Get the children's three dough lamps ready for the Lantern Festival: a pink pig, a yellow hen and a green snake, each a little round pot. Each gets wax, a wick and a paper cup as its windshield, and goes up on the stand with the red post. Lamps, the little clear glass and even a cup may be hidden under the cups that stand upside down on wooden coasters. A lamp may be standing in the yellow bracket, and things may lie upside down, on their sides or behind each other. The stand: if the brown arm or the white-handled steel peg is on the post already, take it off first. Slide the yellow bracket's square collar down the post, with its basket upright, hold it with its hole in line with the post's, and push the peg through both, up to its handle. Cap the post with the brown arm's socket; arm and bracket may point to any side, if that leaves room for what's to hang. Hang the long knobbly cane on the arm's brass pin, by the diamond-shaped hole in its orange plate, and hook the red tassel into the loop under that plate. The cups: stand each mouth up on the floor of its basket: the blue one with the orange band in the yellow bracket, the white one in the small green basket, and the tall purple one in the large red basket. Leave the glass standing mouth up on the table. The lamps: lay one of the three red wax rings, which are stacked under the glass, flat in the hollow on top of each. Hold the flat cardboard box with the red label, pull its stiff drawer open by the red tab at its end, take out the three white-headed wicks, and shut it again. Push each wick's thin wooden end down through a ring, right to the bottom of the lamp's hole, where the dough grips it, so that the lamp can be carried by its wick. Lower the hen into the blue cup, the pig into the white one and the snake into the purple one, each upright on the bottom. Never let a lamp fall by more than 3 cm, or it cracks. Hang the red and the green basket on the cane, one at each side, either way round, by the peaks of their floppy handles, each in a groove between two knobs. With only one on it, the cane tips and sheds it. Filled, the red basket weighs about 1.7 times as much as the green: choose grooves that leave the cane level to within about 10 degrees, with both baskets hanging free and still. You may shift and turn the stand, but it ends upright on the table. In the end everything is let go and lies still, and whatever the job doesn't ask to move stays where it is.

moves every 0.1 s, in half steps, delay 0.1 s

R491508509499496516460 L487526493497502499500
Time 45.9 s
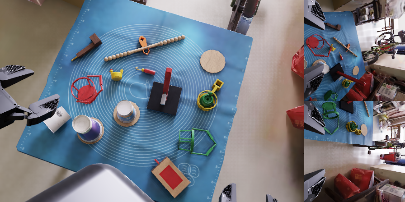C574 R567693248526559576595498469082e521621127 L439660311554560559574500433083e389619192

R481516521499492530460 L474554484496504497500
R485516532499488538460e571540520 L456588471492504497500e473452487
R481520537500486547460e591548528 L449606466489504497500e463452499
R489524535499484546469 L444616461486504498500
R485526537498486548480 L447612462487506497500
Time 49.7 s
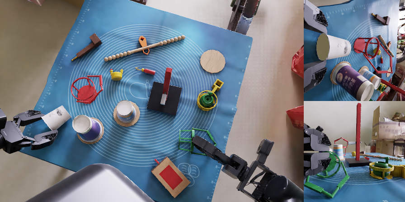C574 R532717282420509560510599498004e564648197 L418729298564564543566483427066e385629210

hold
hold
hold
R500470500 L499478498
R500440500 L500454500
R506428499 L496440502
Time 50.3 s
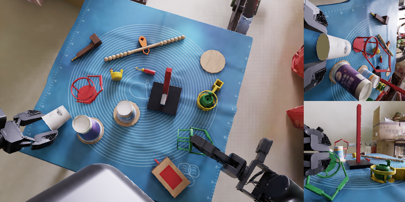C574 R531713283420509559509600497004e563648195 L418727298565564542565482426066e384628209

R505432497502500495497 L496436500
R503464496501498479497 L496448500
R503494496502498465497 L497462499
R498510496501496454497 L496480497
R494516496500494448497 L497492499
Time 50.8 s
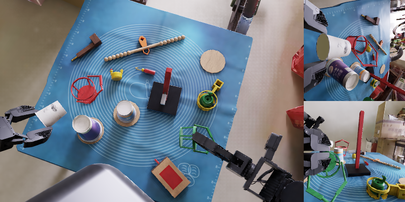C574 R531705282422525558528596497004e562649183 L418715299565563543566483427066e381621204

R490514498501492445497
R490514498501492445497e490500467
R490514498501494445497e492498471
R488518495501492445497
R486518494501492445497
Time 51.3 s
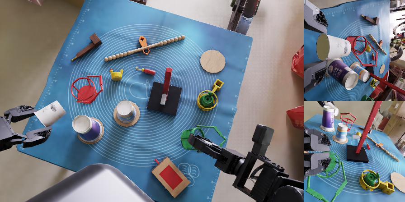C574 R531711282442561554572569499004e558649176 L418714298564564543566483427066e381620203

R482516496499492446497
R478514496500490448497
R479514499500490448497
R479516498500492451497
R477514498501492454497e490504512
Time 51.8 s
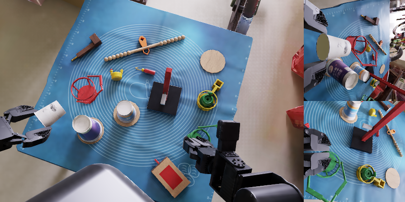C574 R530717281478584550597524503004e552651175 L418714298564564543566483427066e380620203

R481510498501494466497e502502513
R488508499501494475497 Le493494504
R497504499500496487497 Le493494504
R495502498
hold
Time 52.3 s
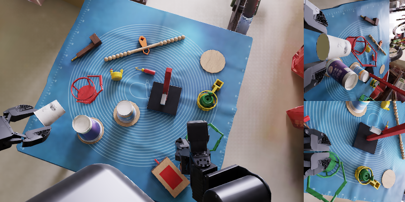C574 R527719281496587550600500507004e550652177 L418714299564564543566483427066e380619204

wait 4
R500508500498500496497
R498520501497500495497
R496522500
R497518499
R500508500e514498506
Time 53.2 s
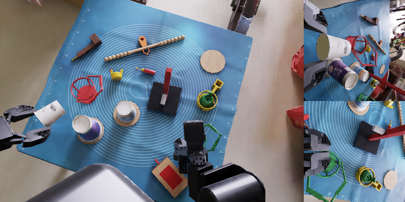C574 R527722281498587549600498507004e550652179 L418714299564564543566483426066e380619204

R502504499e514498506
R509502500499500498515
R504502498499500498515
R504500498499500498512
R502500499500500500506
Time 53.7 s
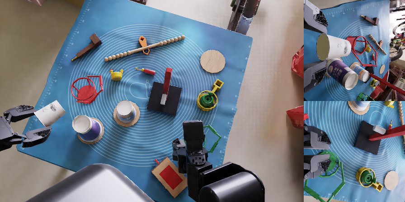C574 R527723281498588548600498507014e551652179 L418714299564564543566483426066e380619204

hold
hold
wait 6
R502474486 L511476503492492497490
R502448472 L521450510484484495490
R519438475500502500500 L536412518478476493490
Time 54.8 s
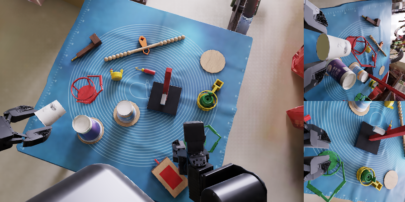C574 R527720280498588548600498508017e551652178 L419711299563565542569478431066e379618203

R536440482500504500500 L544392520470468490490
R571440498500510500500e518496504 L550390519470468490490
R593440506498514501500e523498519 L549400517473468491490
R626448523498520496529 L557420516475470490490
R626454532498522501529 L564438515477470489490
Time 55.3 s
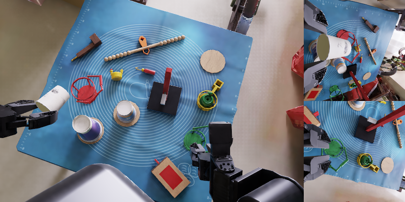C574 R541705276500589546600499501021e554651178 L430689301556573540583457463066e381618201

R631480541496524500522 L579462509474468489490e550578537
R633496549495528498509 L592478504473464487490e528544528
R602504546496524500500 L607506486463460485490
R589506542496520500500e546478542 L628520473455456483490
R559506533496514502500e546478528 L639526465454456481490
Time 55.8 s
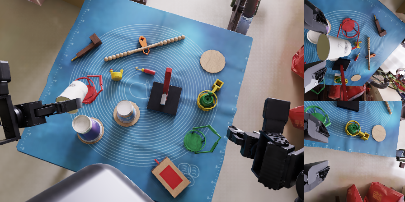C574 R570701287509590542598500480046e565648190 L449685302548579538584447504066e392633206

R551506521497510499500 L638522467459460481490e554530492
R518506509 L630518474461460482490e554526495
R505502502 L623522468463462485490
Re529484492 L628520473463460485490
Re537478490 L628518477462460483490e556526516
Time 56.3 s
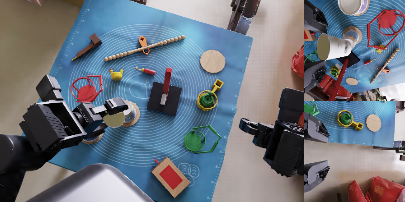C574 R577702291510590541597501474046e572644194 L482693293546586524561450561066e412643205

R504504498 L627518476462462483490e536526535
R496504500 L622522471463462485490
L625520472464462487490
Re530480493 L626520474461462486490e551534573
Re535476493 L623516477464464487490e550532584
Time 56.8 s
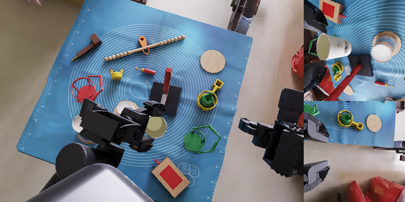C574 R578702291510591541597501474046e576642192 L509700287549586513529470591066e425649212

R505502497 L614516482467464488490
R497502499 L600512485474470489490
L584508488478474491490e543510575
Re517488498 L562504493484482495490e529506561
Re520486499 L545502500491490496490
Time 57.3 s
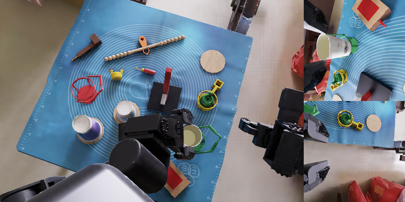C574 R578702291511591541597500474046e580639191 L533705281554584504498497600066e436654230

L521500502496494497490
L508496503
L505494504
L505494504
L503496505
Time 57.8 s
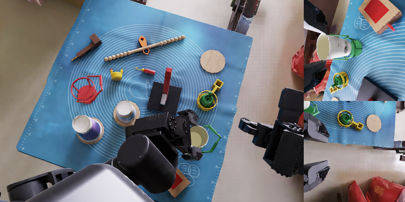C574 R578702291511591541597500475046e583637191 L537706281555584503495500600066e439654234

L503496505
L503496505
L503496505
L503496505
L505496504
L504496503
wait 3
L503524496
L507548492504500498490
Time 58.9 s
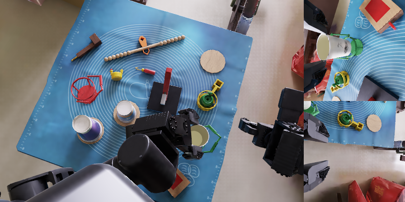C574 R578702291511591541597500475046e583637191 L538706282555583504494499600066e439654234

L500558491
L495554491e485502510
L495538498e487502522
L494526501
L498512501
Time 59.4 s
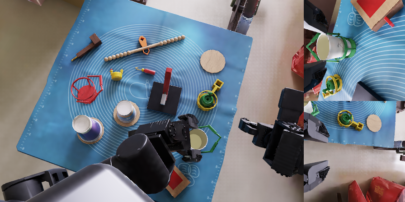C574 R578702291511591541597500475046e583637191 L538717281556583505494498600066e436654234

L498506501
L498504501501500502514
L498502501501500502511
L498500501500500500509
hold
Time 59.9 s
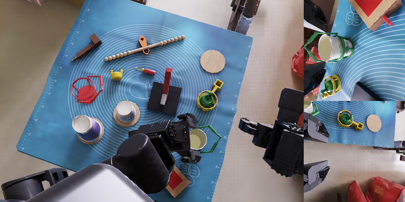C574 R578702291511591541597500475046e582637191 L538718281555583505494498600076e436654235

hold
hold
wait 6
R479510515 L487476497
R459520530 L474450498
R425534547 L463446503510508502500
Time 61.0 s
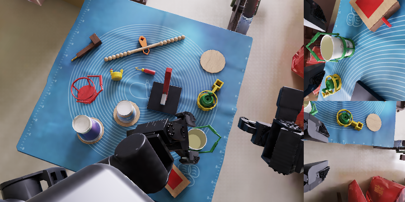C574 R576703292512591541597499474046e581638194 L536715281556583504494498600077e434654236

R416540556 L457454504520516503500e437496548
R409542560 L446468508531528509500e418490564
R414542560 L445472515539538511500
R424536550 L442476514541540510500
R432532542 L441478512541540510500
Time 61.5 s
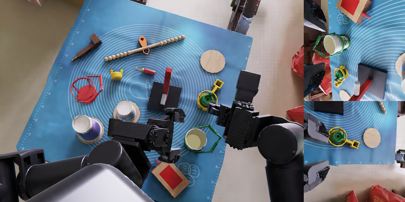C574 R557713307511591541597499474046e569644207 L523705283552584513517475595077e416651247

R454524533 L439480513541540510460
R463516524 L439478513541538510460
R481508512 L438478514541538510460
R489502505 L441478512541540510476
R496500502e515492503 L440478515541538510490e423438521
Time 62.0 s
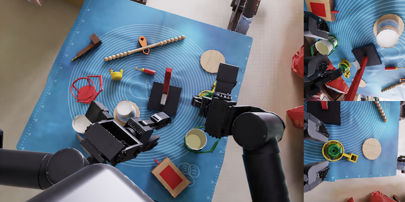C574 R548718313511591540597500474046e563644213 L507699286552582526551447568037e394639259

R496498502e518490504 L439478513541538510500e428432517
R504500500 L436482510539538511500
L434482511539538511500
L436482510539538511500
L436484510540538513500
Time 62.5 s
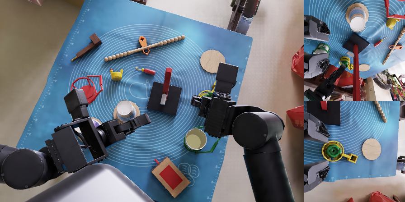C574 R547718313511591541597500475046e565643214 L490693291557573538574435517031e376618266

L437482510540538513500
Re513492504 L437482508539538511500
Re515490503 L437482508539538511500
R504500500 L433486510540538513500
L434486511540538513500
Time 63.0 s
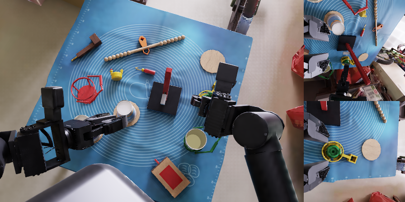C574 R547718313511591541597500475046e566642214 L477687293564564542577443471031e368597271

L434486511539538511500
L434484511539538511500
L431484511540536513500
L434484511540536513500
Re513492503 L435484509539538511500
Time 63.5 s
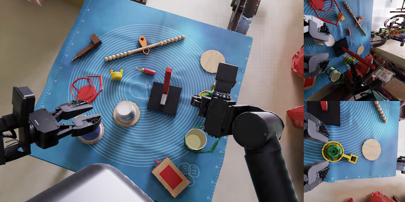C574 R547718313511591541597500475046e567642214 L461681297573555541563470429031e367580274

Re513492504 L440486510535534511500
R504500500 L445490510532530510500e509472513
L461490507524524508500e509482513
L471496504516516505500
L485498501508508503500
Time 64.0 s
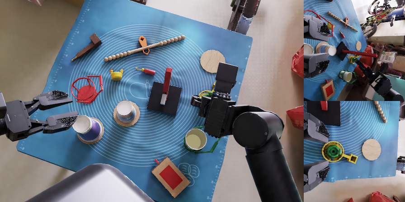C574 R547718313511591541597500475046e568641215 L449677299579550536543497410031e368572276

L494502501
hold
hold
hold
R500514509500508500500
R501528515500514500500
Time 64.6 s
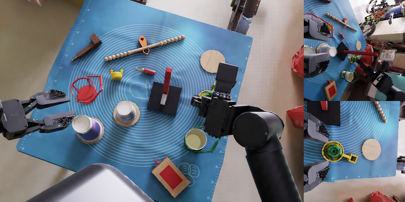C574 R548718313512591541596500473046e568641215 L447677299579550535541500409031e369571276

R497536515498510501500
R497536513
R501526511
R500518509
R499514507
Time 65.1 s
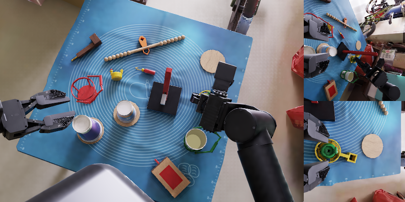C574 R549726316514591539595499468046e564641219 L447677299579550535541500409031e369571276

R497512508
R496506506e506494508
R496506497e508494503
R499506494500500500460
R499506494500500500460
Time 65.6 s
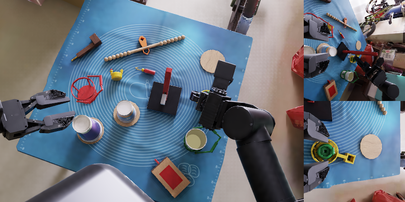C574 R549727319514590540595500468044e564640221 L447677299579550535541500409031e369571276

R496508493498500501460
R494508492498500501464
R494506492498500501464
R494508492498500501464
R494508492
R494508492
R494506492
R494506492
R494508492
R495508494
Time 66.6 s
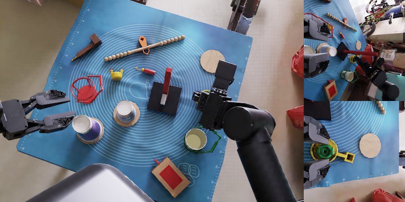C574 R549726319515590541594500467037e565640220 L447677299579550535541500409031e369571276

R495506494
R495506494
R497492495
R499478498
R502460504502500499490
R503448505
R497448504
R496452500
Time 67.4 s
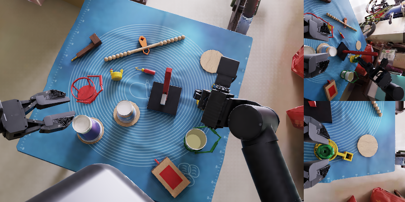C574 R549719318515591540594499467037e567640219 L447677299579550535541500409031e369571276

R484470490501492502490
R475486481501488502490e518498486
R460504462500480500490
R449512452500474500490
R431516443500470500490
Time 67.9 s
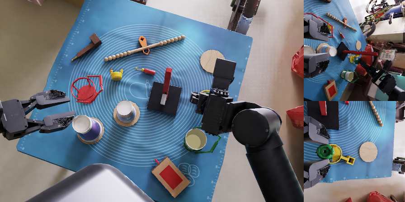C574 R542714312509590542598500480037e570639215 L447677299579550535541500409031e369571276

R422518441500466500490
R411520449499466503490
R414520459500470500490
R414520472500476500490
R409518479499478503490
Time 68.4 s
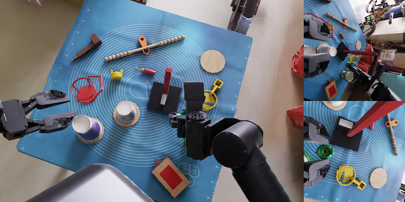C574 R525718301499590543600499504037e570641211 L447677299579550535541500409031e369571276

R424516487499482503490
R439514491500486500490
R455508496500490500490
R461506498500492500490
R482504500
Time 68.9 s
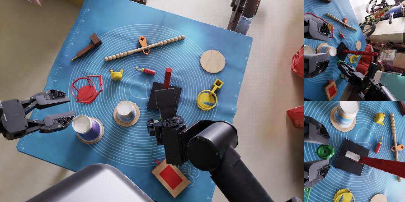C574 R509722298493590542599500517037e565643214 L447677299579550535541500409031e369571276

R491500500
hold
hold
R496498502
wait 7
R503512501498500501490
R503524501496500502490
